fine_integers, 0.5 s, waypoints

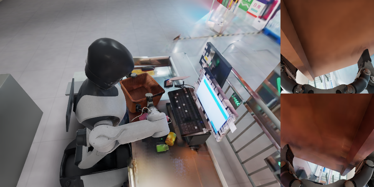R 331 208 144, -2 97 -24, 6 24 97, 121. L 252 448 137, 52 -80 -29, -21 21 -96, 121. Camera 123 -588 1138, 12 65 -75, 99 -17 0
33104,20832,14419,-459,-24268,-19082,12060,25213,44815,13722,-7242,21869,-16543,12060

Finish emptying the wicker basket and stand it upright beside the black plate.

35221,21923,14069,-449,-23909,-19396,12060,28175,44532,13359,-7006,21760,-16771,12060
